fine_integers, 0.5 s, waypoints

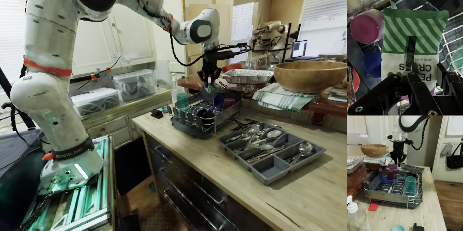R 685 93 234, 3 5 -100, -98 17 -2, 26. Camera 210 -557 443, 31 85 -43, 91 -39 -11
68520,9263,23398,-19823,23612,294,2582

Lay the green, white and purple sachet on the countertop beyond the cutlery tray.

66674,2437,23398,-17913,25068,347,12
